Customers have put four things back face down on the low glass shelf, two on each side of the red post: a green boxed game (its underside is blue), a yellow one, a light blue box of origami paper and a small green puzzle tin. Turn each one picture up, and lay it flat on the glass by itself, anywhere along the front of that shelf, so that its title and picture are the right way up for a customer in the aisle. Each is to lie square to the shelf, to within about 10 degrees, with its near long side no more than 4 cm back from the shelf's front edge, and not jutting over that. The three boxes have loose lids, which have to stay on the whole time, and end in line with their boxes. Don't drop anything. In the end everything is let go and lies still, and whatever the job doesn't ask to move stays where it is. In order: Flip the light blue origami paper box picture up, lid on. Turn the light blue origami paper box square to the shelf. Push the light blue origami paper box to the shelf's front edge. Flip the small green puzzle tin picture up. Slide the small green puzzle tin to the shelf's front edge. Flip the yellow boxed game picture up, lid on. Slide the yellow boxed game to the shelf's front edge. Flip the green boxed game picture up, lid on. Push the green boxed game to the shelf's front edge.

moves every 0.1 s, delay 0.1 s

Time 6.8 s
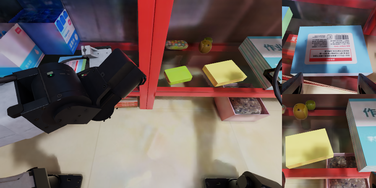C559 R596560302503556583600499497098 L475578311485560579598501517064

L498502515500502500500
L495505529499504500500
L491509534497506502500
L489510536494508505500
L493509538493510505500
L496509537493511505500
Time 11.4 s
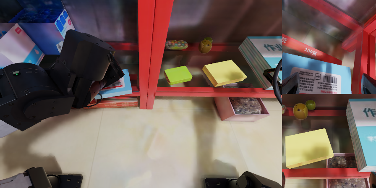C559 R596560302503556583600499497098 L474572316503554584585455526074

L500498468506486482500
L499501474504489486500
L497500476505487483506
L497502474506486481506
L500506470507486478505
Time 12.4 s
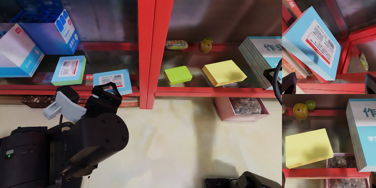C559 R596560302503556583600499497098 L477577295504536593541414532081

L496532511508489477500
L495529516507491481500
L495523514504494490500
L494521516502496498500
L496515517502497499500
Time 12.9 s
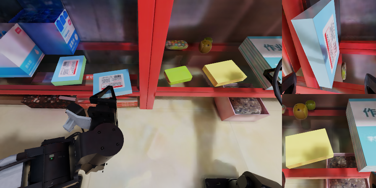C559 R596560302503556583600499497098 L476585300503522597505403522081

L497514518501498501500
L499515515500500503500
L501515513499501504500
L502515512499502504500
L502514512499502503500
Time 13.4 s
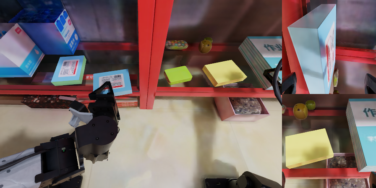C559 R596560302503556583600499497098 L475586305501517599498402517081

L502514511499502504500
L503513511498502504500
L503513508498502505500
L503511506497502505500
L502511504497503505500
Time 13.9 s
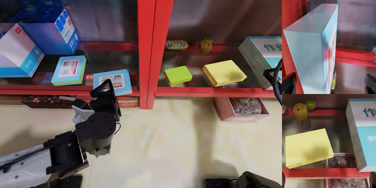C559 R596560302503556583600499497098 L475587307500516599496401516081

L502510504497502505500
L502510504497502505500
L502509504498502504500
L502509503498502504500
L502510503497502505500
L502510503497502505500
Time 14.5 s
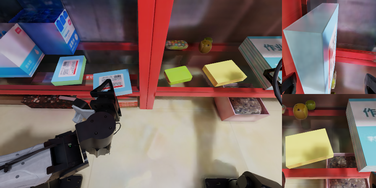C559 R596560302503556583600499497098 L475587307501516599496401516081

L502510504497502505500
L502509504498502504500
L502509504498502504500
L502509503497502505500
L502510503497502505500
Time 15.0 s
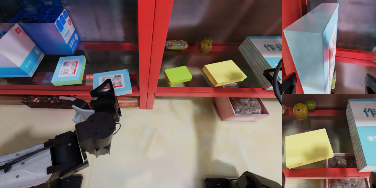C559 R596560302503556583600499497098 L475587307501516599497401516081

L502510504497502505500
L502509504498502504500
L502508504498502504500
L502509504498502504500
L502509504497502504500
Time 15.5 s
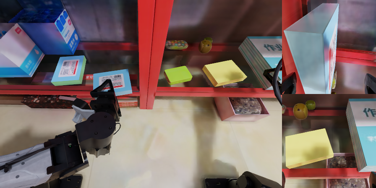C559 R596560302503556583600499497098 L475587307501516599497401516081

L502510503497502505500
L502509503497502504500
L502509504497502504500
L502509504498502504500
L502508504498502504500
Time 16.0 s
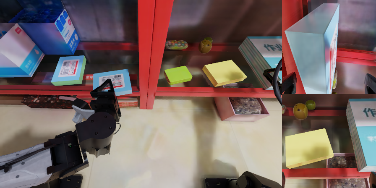C559 R596560302503556583600499497098 L475587307501516599497401516081

L502509503498502504500
L502509503497502504500
L502509503497502504500
L502509503497502504460
L502508504498502504460
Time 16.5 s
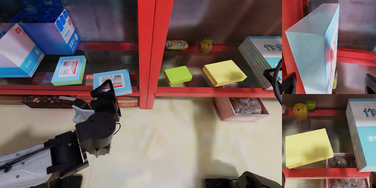C559 R596560302503556583600499497098 L475587307501516599498401516052

L502508504498502503460
L502508504498502504470
L502508504498501504482
L502508504498501504487
L502508504498501504487
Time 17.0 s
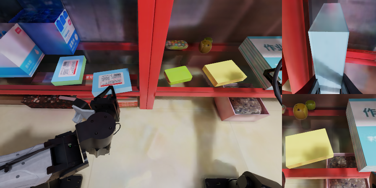C559 R596560302503556583600499497098 L475587307501516599497401516026

L502508504498501504487
L502493503499502504490
L502478503500502505490
L502467503501502504490
L504456500505502506490
L505445497508502507490
L503445495508502509490
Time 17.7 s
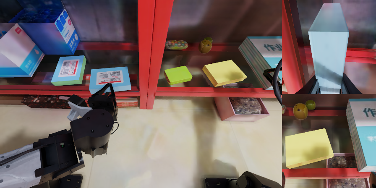C559 R596560302503556583600499497098 L475580306501515599506401515026

L503444491509501513490
L502444488510501516490
L502451489509501515490
L500463494506501531490
L500475498504502547490
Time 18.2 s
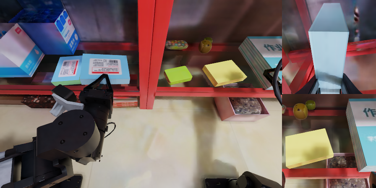C559 R596560302503556583600499497098 L475565303501506600532405506026

L502481500503503560490
L503483500503504567490
R493501497502493496500 L503483499503504570490
R485502493504486493500 L503483499503504571490
R478503491506480490500 L503483500503504571490
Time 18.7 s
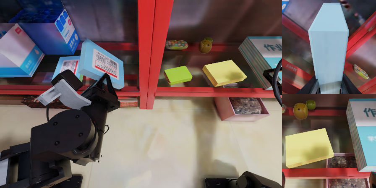C559 R594560301500555583600496503098 L475565303500506600592461502025

R474501491509476488500 L503483500502504571490
R473501491509475487500 L503483500502504571490
R473503491509475487500 L504483500503504571490
R472501491510474487500 L504482500503504571490
R472502490511474487500 L504483500503504571490
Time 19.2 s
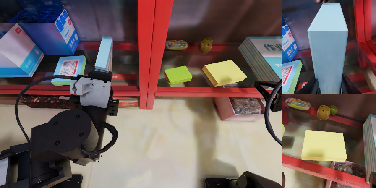C559 R586561297485547587594481526098 L475565303500506600592540498025

R472502490512474488500 L504484500502504572490
R471501489512474488500 L504484499502504571490
R470501489513474488500 L504484500502504571490
R470501489514475489500 L504484500502505571490
R470501488514475489500 L497482495504512550490
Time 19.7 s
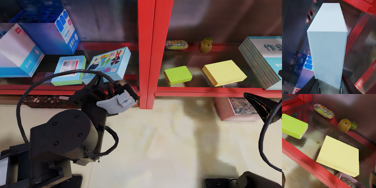C559 R577562293467538586579462547098 L475565302499505600524597495025

R469502488514475489500 L490480490504519529490
R469501488515475490495 L484479487504526512490
R469502487515474490495 L485485487503529505490
R468502486515474491500 L492490486502532503490
R467502486516474491500 L498492484502534501490
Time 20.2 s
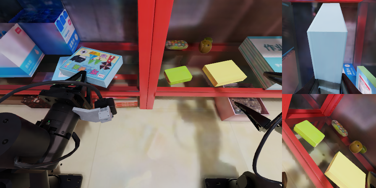C559 R567563290446528579556442559094 L462559298523505597498600496025

R467502486517475491500 L503492482502536499490
R468502486517476492500 L507492480502537499490
R469503485517477492500 L515493477501539499490
R470504485516477493500 L521496475501541500490
R471504485516477493500 L528497473501542499490
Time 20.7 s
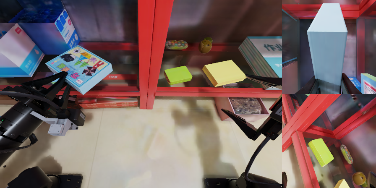C559 R556563286428519567532424556094 L457558296551504586499600497025

R471504486517478494500 L531498470502543499490
R471505486517478494500 L536501469501543499490
R471507486516478495500 L538504470501541499490
R472507487516479495500 L541509472500539500490
R472509488516479496500 L541512474499536500490
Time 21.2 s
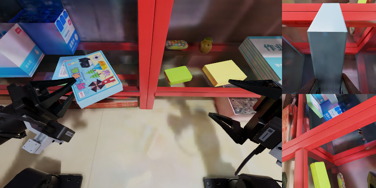C559 R546563283415511551513410542094 L466558289580500560500600500025

R473510489515480497495 L543514477499534500490
R473511488515480497495 L546515476499533500490
R473510488515480498500 L546516477498532500490
R473510488515481498500 L543516479498530501490
R481510491509486498500 L529511483497522501490
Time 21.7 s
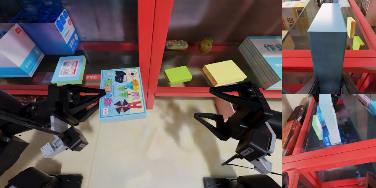C559 R534564279404504528502402519089 L485565284597501522499600499025

R483510492508488499500 L525508484498520500490
R483507492509488500500 L524500484501519498490
R483509492508488500500 L525503485500519499490
R487509493505490499500 L519501488499516500490
R487508493503491499500 L511493491500511499490
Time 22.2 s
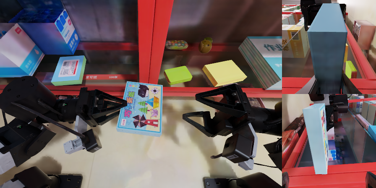C559 R529565278401501517500400508089 L493571281600503505498600496025

R487506494504491500500 L506487493502507498490
R487504495503491500500 L504483494503506497490
R488506495502492500500 L504483496503505497490
R489503494502492500500 L504484496503505498490
R490502495503493500500 L503485496502504498490
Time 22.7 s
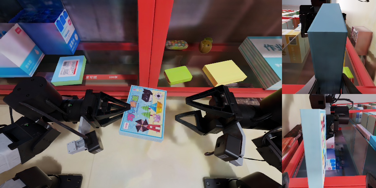C559 R524567277400500508500400504089 L494571280600502502498600496025

R490501495503493500500 L503485497502504498490
R491499496503494500500 L503485497502504498490
R494497496503495500500 L503485497502504498490
R497495497503497501500 L503485497502504498490
R498493497503497501500 L503485497502504498490
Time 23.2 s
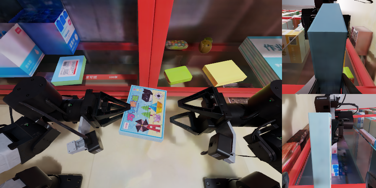C559 R522569277400501504499400504089 L494571280600502502498600497025

R498494497502497501500 L503485497502504498490
R498495497502497501500 L503489497501504499490
R498495497 L502495497
R498496497 L501499498
R498496497
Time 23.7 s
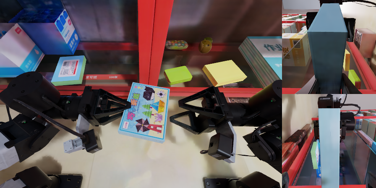C559 R522569277400501503499400502089 L495568279600501499499600499025

R498496497
R498496497
R498496497
R498496497
R499496498
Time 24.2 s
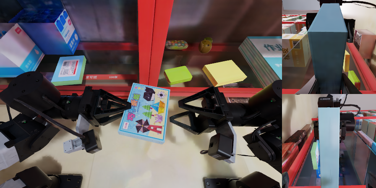C559 R522568276400501502499400502089 L495568279600501498499600498025

R499496499
R499497499
R499497500
R500497500
R500498500
R500497500
R500498501
R500498501
R500498501
R500498500
R500498501
R500498500
R489495503
R478492506
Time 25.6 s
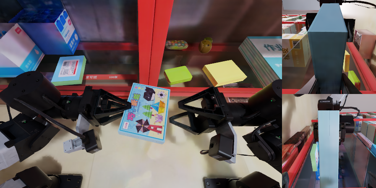C559 R519567275400500498500400502089 L495568279600501498499600498025

R471493508
R470497512499505500500
R481499511499506500460
R491499511500506500460
R498498510500506500460
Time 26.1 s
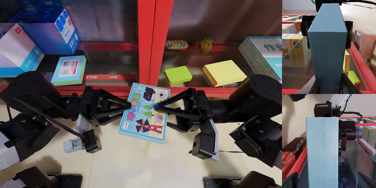C559 R511567276400501497499400503044 L495568279600501498499600498025

R499498507500504500462
R499498506500504500474
R499497505501503500486
R499497505501503500487
R499497505501503500487
R499497505501503500490 L500502500500499500539
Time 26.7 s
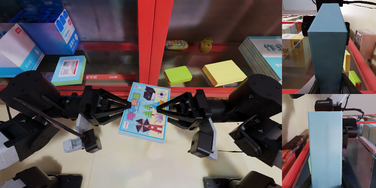C559 R511567277400501498499400503026 L495567279600501498499600498033

R499497505501503500490 L500502500500499500539
R499497505501503501490 L500502500500499500523
R500497504501503501490 L499502501
R500498502 L499502501
R500498501 L499502501
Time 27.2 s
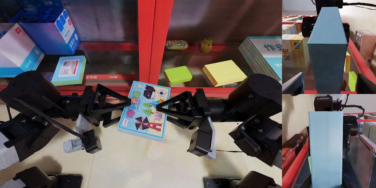C559 R510567278400501500499400503026 L495567279600501498499600498063

R500498501 L485502506500494500500
R500498500 L471502511500489500500
R500498500 L464503512500486500500
R501498500 L461509512498486501500
R501498500 L460513512497486501500
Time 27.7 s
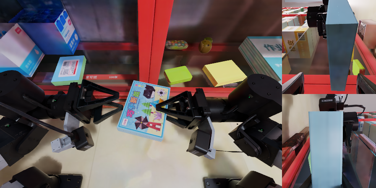C559 R510567278400501500499400503026 L484564284599499513501600502063

R501498500 L463514511497487501500
R494499504501508500490 L468509503491487502500
R488500507501516500490 L472505498484487502500
R485501511501524500490 L472495496484485501500
R486501516502529501490 L472486500485483500500
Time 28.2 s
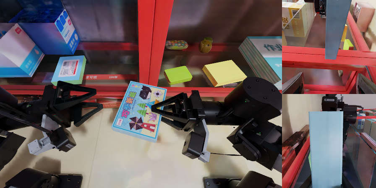C559 R506566277400501508499400502026 L473566284596506529498599485063

R488506521500532500490 L472481503487482500500
R489511525499534499490 L473480503487481499500
R491511527500535499490 L473483503486481498500
R491512529499535499490 L472484503486480498500
R491511532500536499490 L472484503486480497500
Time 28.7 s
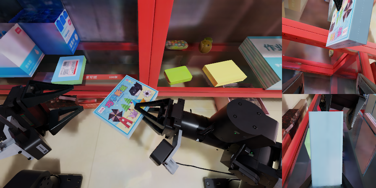C559 R496570281409503542497400502026 L461559283585515550506592461063

R491507532500536500490 L473484502486480497500
R491500533502536502490 L474485502486480496500
R492497533502535502490 L475486502487481495500
R492499534501535502490 L476487503487480494500
R492500533501534502490 L478488503487480493500
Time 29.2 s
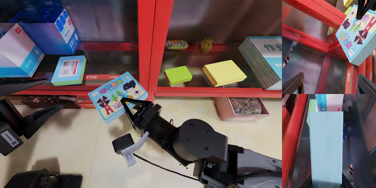C559 R487573288428504570496400502026 L453554283573523564521583448063

R492500532502533502490 L479489503486480492500
R492501531501533502490 L479491504486479492500
R491503531501532502490 L479492506486479491500
R491504531501532502490 L479494507485478490500
R494513531501528502490 L480496509485478489500
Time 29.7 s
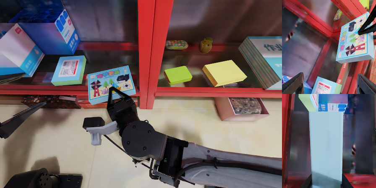C559 R477576301462502592497400501026 L446549283558528577544569442063

R498519529501524502490 L482498510486479489500
R502519523501518501490 L485501509488482490500
R506510516500512500490 L486502508488481490500
R507500509500508501490 L485501509488480488500
R507495507501505502490 L484500510488477487500
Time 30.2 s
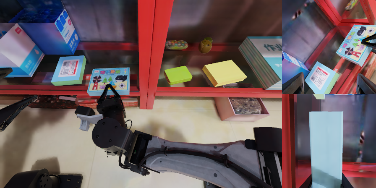C559 R475582306477502597497400501026 L443547284546532583563554445063

R506497506501504501490 L483500512487475486500
R505499505 L484501514488474485500
R505500505 L482501515488472485500
R504500505 L482502515489471485500
R504499505 L481500516491471484500
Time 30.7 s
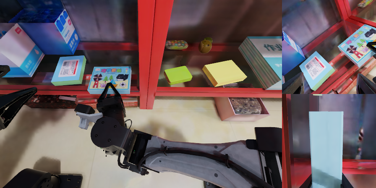C559 R475582306478501598497400501026 L442546287533537587583534455063

R504499505 L481501515492470484500
R504499505 L481500514492470484500
R504500505 L482499513494471484500
R504499505 L482498514495471485500
R503500505 L485499510497478489500
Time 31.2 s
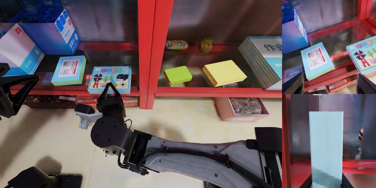C559 R475582306478501598497400501026 L439546292515542590597513478063

R503500505 L486498509498478489500
R503500505 L487498508498478488500
R503500505 L489497507499482490500
R503500505 L490499505500487494500
R503500504 L491499502500492497500
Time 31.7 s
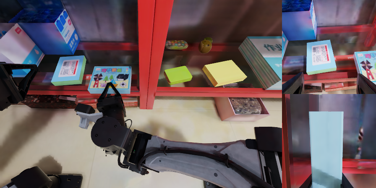C559 R476582307479501598497400501026 L437546294504543590600500496063

R502500502 L493499501500495499500
L495499501500497500500
L495500501500497501500
L495501501500497502500
L495501501500497502500
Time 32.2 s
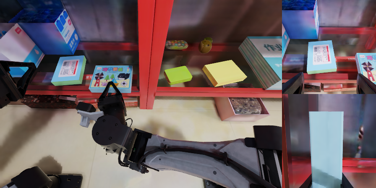C559 R476581307480501598497400500026 L437545294503543590600498497063

L495501501
L496501501
L496501501
L496501501
L496501501
L496501501
L496501501
L497501501
L497501501
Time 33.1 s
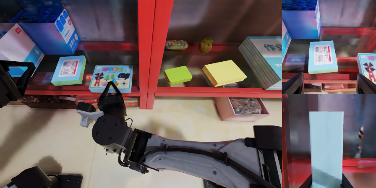C559 R476581307480501598498400500026 L436545294501543590600499499063

L498500501
hold
hold
R500515500
R501530500
R502533500
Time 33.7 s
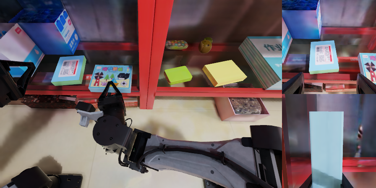C559 R476582308480498598502400499026 L436545295501543590600500499063

R504533500498501495490
R505526500498501497490
R505516500499500498540
R505513499499500498540
R504511499499500498540
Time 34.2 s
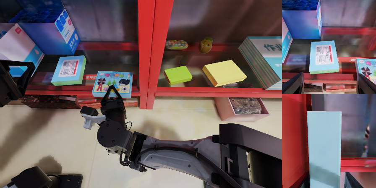C559 R476589308481499598501400499068 L436545295501543590600500499063

R504512498499500497532
R504513498498500497523
R504514498498500496507
R503514498498500496500
R503514498498500496500
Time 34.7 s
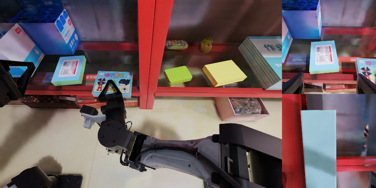C559 R476589308481499598501400499095 L436545295501543590600500499063

R503514498498500496500
R497514488498497496500
R490514478498494496500
R485512471499492497500
R480510463499490498500
R480509463499490498500
R481509464499491498500
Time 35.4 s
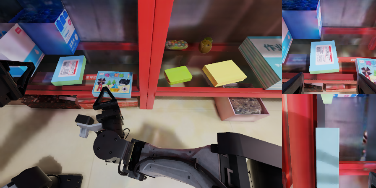C559 R470590298472500596500400500095 L436545295501543590600500499063

R502505471497493500500
R522501477494496503500
R538493483493498507500
R528478487495499512500
R528476487495499514500 L509512498498500500500
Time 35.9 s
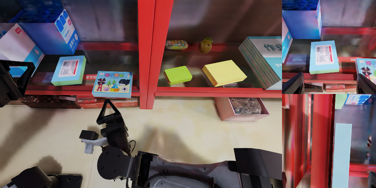C559 R477592292469505595499400505095 L436545295501543590600500499063

R532484485493499511500 L518524497496500500500
R539486483492499511500 L524536497494499500500
R529483486494499513500 L517537500493497500500
R530482486494500515500 L517536499493496500500
R535487486492500513500 L519534497493496499500
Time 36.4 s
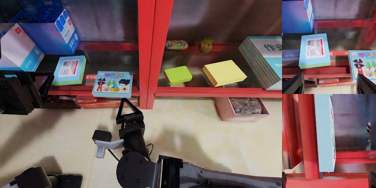C559 R491587288469511595508401514095 L445554293503548588600501496063

R542487485491500515500 L523537495493496499500
R530485488493500516500 L515530497494495499500
R530486489492501517500 L515531497494495499500
R534492489490501516500 L519533496494496499500
R538490489490501518500 L522536494493497499500
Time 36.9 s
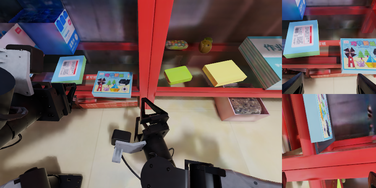C559 R504583285471516594518404522095 L454562292503554584600500497063

R536486491489502522500 L525540494492497500500
R534489493488502522500 L526540494492497499500
R530492494489501521500 L523538494493497499500
R528493495489501522500 L523538494493497499500
R528496497488502520500 L526538495493497499500
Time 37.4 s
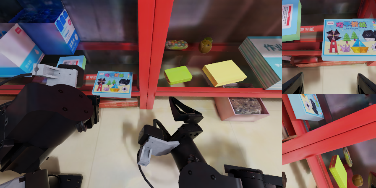C559 R520577283471522593541415533095 L466576291501564577600502497063

R526498497488502519500 L527539495492497499500
R524496498488503521500 L522543501491498499500
R524494500487503522500 L518545506491498498500
R520493500489503521500 L510542506491499499500
R518489503488504523500 L503529511492499501500
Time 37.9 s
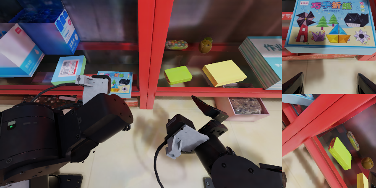C559 R531577283473529592556427539095 L476588293501569572600500498063

R519487506486505525500 L501513516494500501500
R519487512484506526492 L500505521496500501500
R516488514484506527492 L504499523
R509491518484506526488 L504495524
R505494520484506525492 L504495524
